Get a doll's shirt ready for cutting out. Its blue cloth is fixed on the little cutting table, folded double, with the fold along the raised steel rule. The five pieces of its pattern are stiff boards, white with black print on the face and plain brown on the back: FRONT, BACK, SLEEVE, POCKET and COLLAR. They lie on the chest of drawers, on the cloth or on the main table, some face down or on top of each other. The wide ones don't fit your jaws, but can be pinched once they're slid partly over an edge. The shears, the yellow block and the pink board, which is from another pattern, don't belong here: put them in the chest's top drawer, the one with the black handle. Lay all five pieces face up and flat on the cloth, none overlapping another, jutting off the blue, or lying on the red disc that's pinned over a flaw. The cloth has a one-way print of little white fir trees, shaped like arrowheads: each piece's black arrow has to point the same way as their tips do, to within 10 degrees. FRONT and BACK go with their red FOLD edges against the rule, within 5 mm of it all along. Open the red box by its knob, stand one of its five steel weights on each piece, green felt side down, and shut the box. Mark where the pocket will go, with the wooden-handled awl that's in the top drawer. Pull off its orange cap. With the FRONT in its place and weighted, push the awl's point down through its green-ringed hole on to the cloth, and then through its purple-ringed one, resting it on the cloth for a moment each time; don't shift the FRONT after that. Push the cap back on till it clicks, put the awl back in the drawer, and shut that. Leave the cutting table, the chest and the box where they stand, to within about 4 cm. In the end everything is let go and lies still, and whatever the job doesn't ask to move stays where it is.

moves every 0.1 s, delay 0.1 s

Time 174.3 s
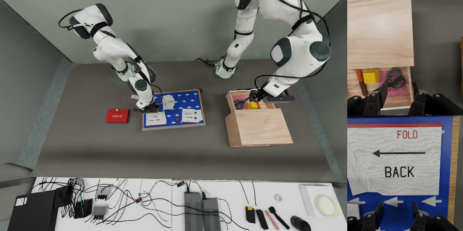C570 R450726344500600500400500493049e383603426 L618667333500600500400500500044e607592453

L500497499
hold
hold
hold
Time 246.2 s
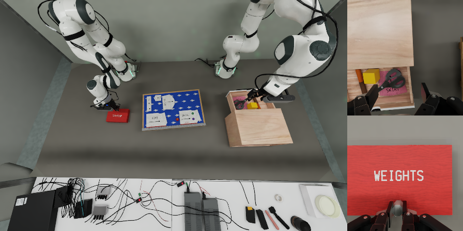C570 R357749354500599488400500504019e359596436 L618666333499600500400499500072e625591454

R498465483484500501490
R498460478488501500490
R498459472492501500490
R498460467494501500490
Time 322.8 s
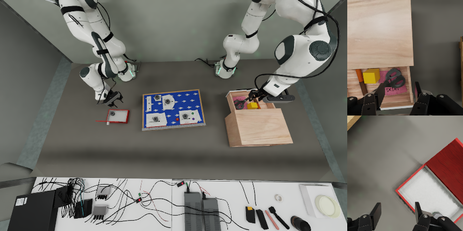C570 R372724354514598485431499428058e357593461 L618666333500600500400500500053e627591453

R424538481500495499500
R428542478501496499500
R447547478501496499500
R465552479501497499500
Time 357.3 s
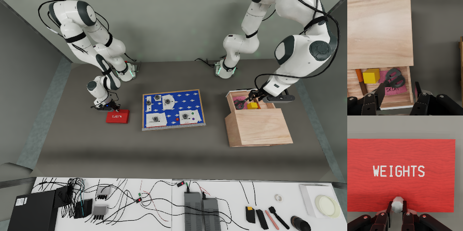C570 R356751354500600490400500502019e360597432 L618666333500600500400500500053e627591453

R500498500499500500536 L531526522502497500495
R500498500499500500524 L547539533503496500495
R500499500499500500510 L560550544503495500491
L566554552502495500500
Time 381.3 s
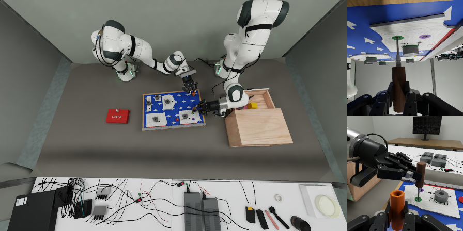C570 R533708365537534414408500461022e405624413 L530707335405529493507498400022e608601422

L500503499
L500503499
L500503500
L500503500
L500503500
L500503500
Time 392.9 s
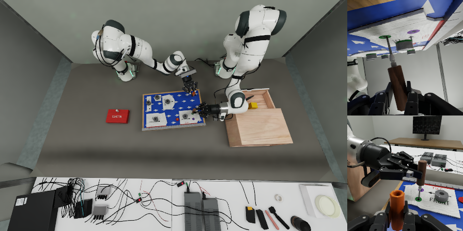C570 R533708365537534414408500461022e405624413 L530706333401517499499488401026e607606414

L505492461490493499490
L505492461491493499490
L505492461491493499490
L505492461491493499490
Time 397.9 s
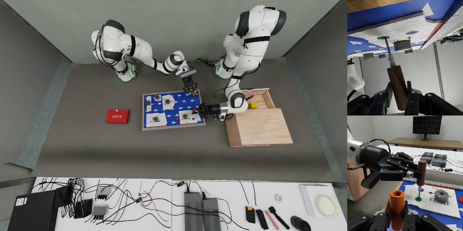C570 R533708365537534414408500461022e405624413 L530707332401515496502487401027e607606414

L502495488500495498490
L502495488500495498490
L502495488500495498490
L502495491500495498490
L502495493500495498490
L502495495500495498490
L503495497499496498490
L503495499499496498490
L503495501499496497490
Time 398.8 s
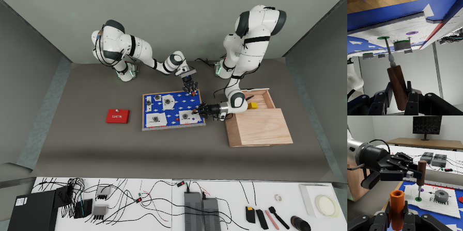C570 R533708365537534414408500461022e405624413 L530707332401515496503488401027e607606414

L503495501499496497490
L503495501499496497490
L503495501499497497490
L503495501499497497490
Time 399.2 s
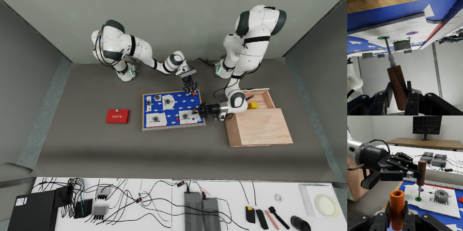C570 R533708365537534414408500461022e405624413 L530707332401515495503488401027e607606414

L503495501499497497490
L503495501499497497490
L503495501499497497490
L503495501499497497490
L503494503499497497490
L503493505499497497490
L503492507499497497490
L503492509499497498490
L504491511499497498490
L504490511499497498490
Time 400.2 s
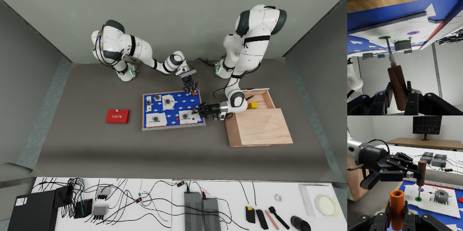C570 R533708365537534414408500461022e405624413 L530707333401515495503488401027e607606414

L504490510499497498490
L503490508499497498490
L503490506499497498490
L503490505499498498490
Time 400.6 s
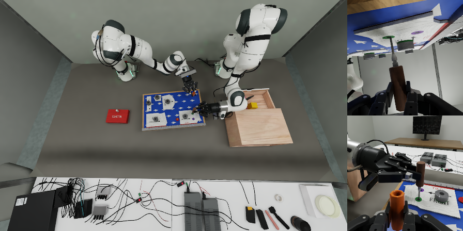C570 R533708365537534414408500461022e405624413 L530707334401515494504488401025e607605415

L503490504499498498490
L503490504499498498490
L503490504499498498490
L503490503
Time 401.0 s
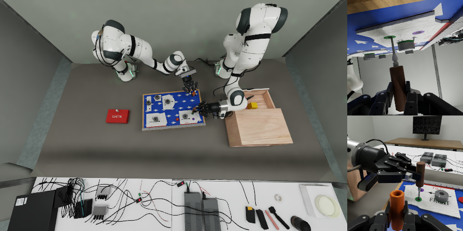C570 R533708365537534414408500461022e405624413 L530707335402517494504488401024e608604416

L503490501
L501491499
L500493497
L499498500
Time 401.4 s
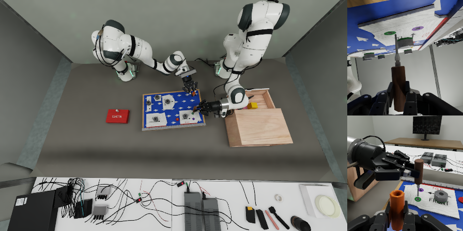C570 R533708365537534414408500461022e405624413 L531704335402518491506486401022e609602419

L498502503
L497504503
L497504503
L497503503
L497503502
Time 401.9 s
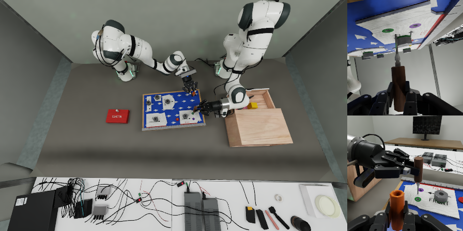C570 R533708365537534414408500461022e405624413 L532703335402518491507486401022e609602420

L498503501
L498503500
L499503499
L499501499
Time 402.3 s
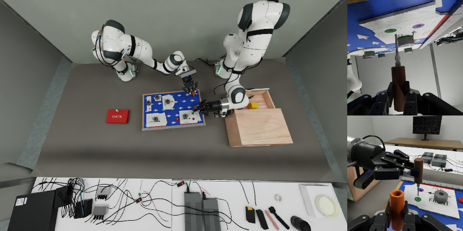C570 R533708365537534414408500461022e405624413 L531704336402517492506487401022e609602420

L499500498
L499499497
L499499497
L499499498
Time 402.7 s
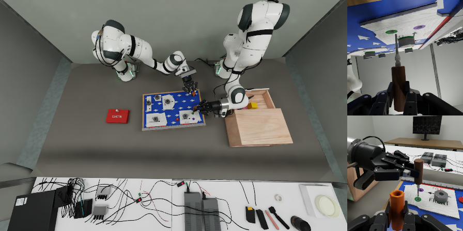C570 R533708365537534414408500461022e405624413 L531704336402517492506487401022e609602419

hold
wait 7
L500495499
L500490497
L500488491502500499490
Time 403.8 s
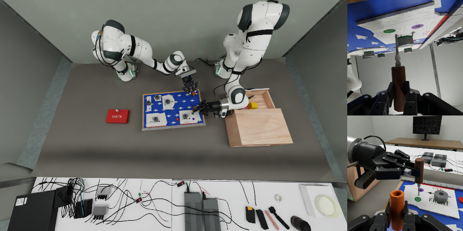C570 R533708365537534414408500461022e405624413 L531704335402517492506487401022e609602419

L500487486503500498490
L501490482505499496490
L502496478506499494490
L503502478506499494490
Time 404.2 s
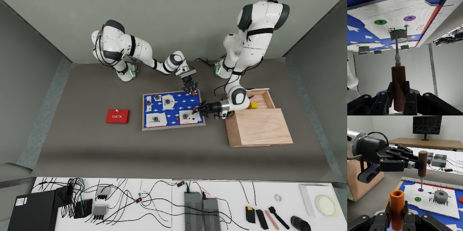C570 R533708365537534414408500461022e405624413 L530700330402517492507491401022e609603419

L503506479505500494490
L503512486504500495490
L503515490502500496490
L504516495501501496490
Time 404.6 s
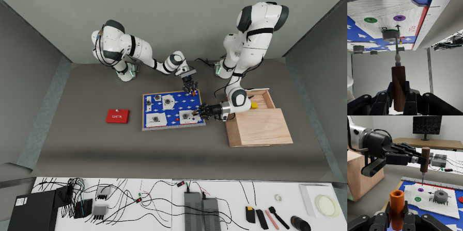C570 R533708365537534414408500461022e405624413 L530700325402520491508496400022e608604417

L504515497500501497490
L504510498
L504506499
L504503499
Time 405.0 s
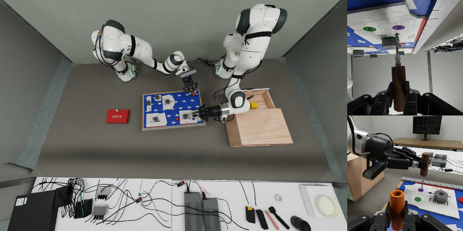C570 R533708365537534414408500461022e405624413 L530704324403522492508498400022e607605415

L504502500
L504502500
L504502500
L504502500
L504501499
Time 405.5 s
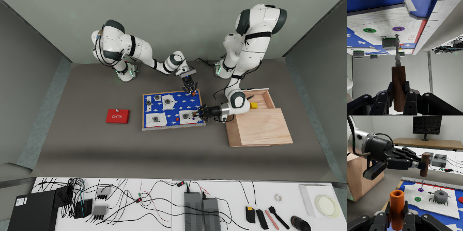C570 R533708365537534414408500461022e405624413 L530704324403522492507497400022e607605415

L503501499
hold
hold
hold
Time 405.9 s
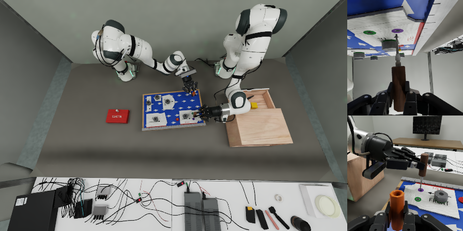C570 R533708365537534414408500461022e405624413 L531704324403523492507497400022e607605415

hold
L499500499
L498501498
L498503498
L498505498
L498508498
L498509498
L498509498
L498509498
L498506498
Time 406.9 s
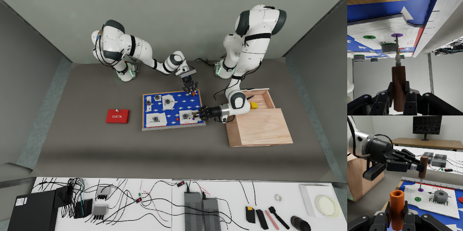C570 R533708365537534414408500461022e405624413 L531707324403524493507496400022e606606414

L498503498
L498502498
L498502498
L498502498
L498502498
L498502499
L498502499
L499502499
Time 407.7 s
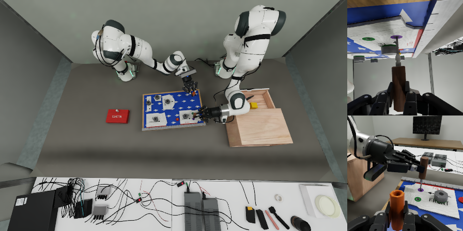C570 R533708365537534414408500461022e405624413 L531707324403524493506496400022e606607413

L499502499
L499502499
L499502499
L499502499
L499502499
L499502499
L499502499
L499501500
L498499501
L498497501
L498494502
L499492502
L499489502
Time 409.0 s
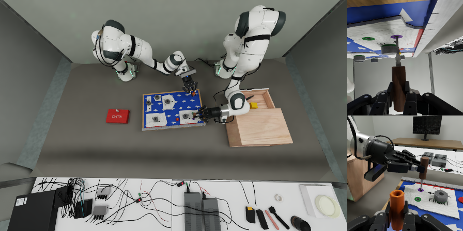C570 R533708365537534414408500461022e405624413 L530707324403523493506496400022e606607413

L500485501
L500480501
L501475501
L501469502
L501467503
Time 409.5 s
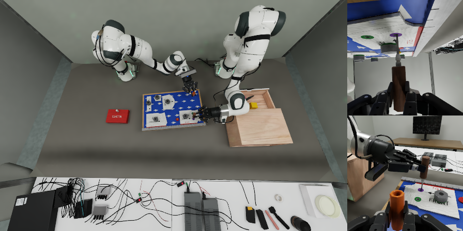C570 R533708365537534414408500461022e405624413 L530706323403523493506495400022e606607413

L502466504
L502471505
L502478506503499499490
L503483508503499498490
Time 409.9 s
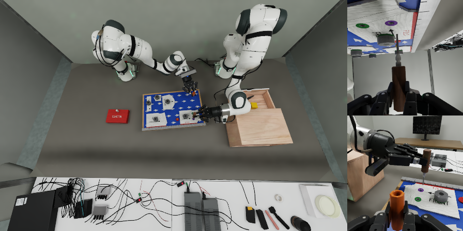C570 R533708365537534414408500461022e405624413 L529701322403522492506494400022e607605415

L503486508503499498490
L503486508503499498490
L502485509503499498490
L502486509
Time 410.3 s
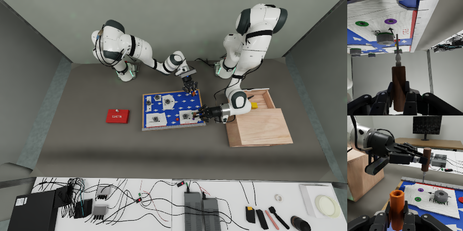C570 R533708365537534414408500461022e405624413 L530700322403522492507496400022e607605416

L502488510
L503492509
L503497506
L502501502
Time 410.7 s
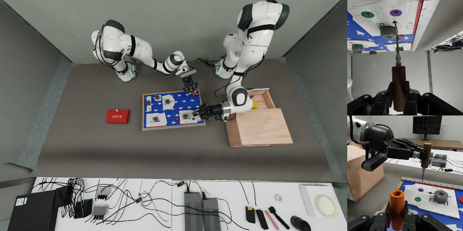C570 R533708365537534414408500461022e405624413 L530697324403524492508497400022e609602419

L501503499
L500504497
L500503496
L500503496
L500503497
L499503497
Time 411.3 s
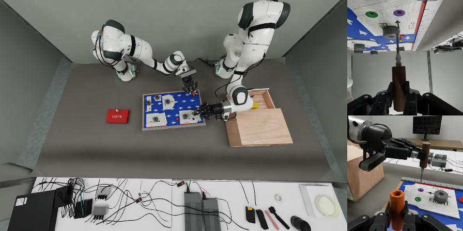C570 R533708365537534414408500461022e405624413 L530697325403524492508497400022e609602420

L498503497
L498502497
L498502497
L498501497
L499500497
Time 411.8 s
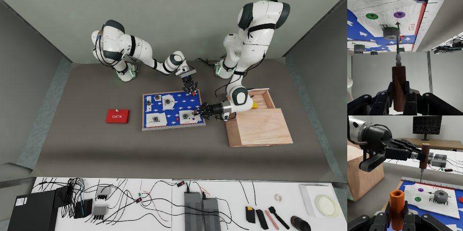C570 R533708365537534414408500461022e405624413 L530697325403524492508498400022e609602420

L499499498
hold
hold
hold
